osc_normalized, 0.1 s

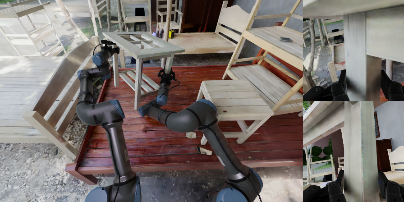R 851 -72 365, 94 -19 27, -16 -98 -13, 50. L 1032 377 466, 98 -14 -16, -16 -98 -14, 51. Camera -67 33 952, 69 3 -73, 1 -100 -3

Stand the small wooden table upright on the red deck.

[0.011, 0.020, -0.019, -0.058, -0.039, -0.008, 0.76, 0.012, 0.036, -0.096, -0.056, -0.043, -0.012, 0.77]
